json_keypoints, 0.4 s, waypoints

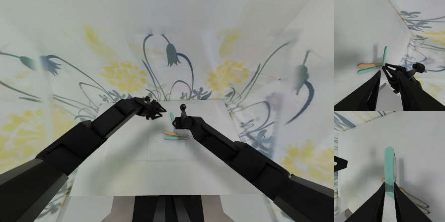R 445 -32 88, 30 47 -83, 18 -88 -44, 19. L 487 43 151, 12 -75 -65, 34 -59 73, 39. Base. Camera 223 23 641, 49 -1 -87, 0 -100 1
{"right": {"points": [409.4, -89.2, 186.9, 441.8, -15.3, 96.0, 448.8, -49.2, 79.1]}, "left": {"points": [472.0, 132.8, 229.4, 496.8, 26.1, 172.3, 476.6, 60.5, 129.3]}, "base": [0.0, 0.0, 0.000]}

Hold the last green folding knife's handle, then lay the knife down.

{"right": {"points": [402.7, -95.1, 190.4, 431.3, -17.0, 103.4, 435.3, -33.2, 92.4]}, "left": {"points": [484.9, 129.4, 224.4, 498.4, 18.5, 171.4, 482.7, 54.3, 126.1]}}
